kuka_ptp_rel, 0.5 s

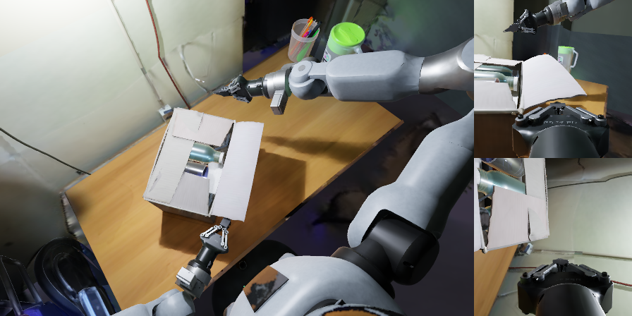R joints -104 -28 43 107 7 12 8, 581 -255 314, 72 55 -43, 34 26 90, 0. L joints 162 41 -60 -131 -52 -33 -30, 267 -63 189, 37 -90 -21, -91 -40 12, 0. Camera 147 11 963, 30 -25 -92, -63 -77 0

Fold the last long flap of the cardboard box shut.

L: PTP_REL {A1 -13.25, A2 -6.07, A3 4.28, A4 -4.92, A5 -11.09, A6 0.64, A7 10.55}
L: GRIP(0.1)
